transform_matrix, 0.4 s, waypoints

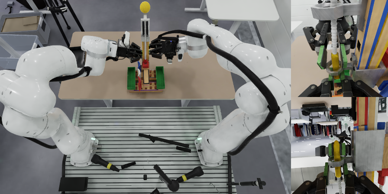R 445 3 275, -2 98 -18, -100 -2 1, 26. L 441 8 235, 2 -94 -33, -100 -2 1, 12. Camera -192 -1 1043, 41 1 -91, 0 -100 -1
right matrix: -0.002 -1.000 -0.019 0.445 -0.180 -0.018 0.983 0.003 -0.984 0.005 -0.180 0.275; gripper: 0.026
left matrix: 0.014 -1.000 0.018 0.441 -0.328 -0.022 -0.944 0.008 0.945 0.008 -0.328 0.235; gripper: 0.012

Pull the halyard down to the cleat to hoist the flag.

right matrix: -0.001 -1.000 -0.019 0.443 -0.173 -0.019 0.985 0.001 -0.985 0.005 -0.173 0.279
left matrix: 0.015 -1.000 0.018 0.443 -0.330 -0.022 -0.944 0.009 0.944 0.009 -0.330 0.234; gripper: 0.000
